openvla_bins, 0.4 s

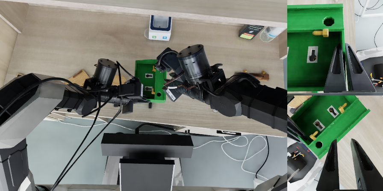R 76 -53 603, -36 -24 90, 72 -69 10, 18. L 12 15 675, 87 15 47, -4 97 -24, 3. Camera 830, 0 -23 -97

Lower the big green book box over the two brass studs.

128 128 128 128 128 128 44 128 129 129 130 130 129 0
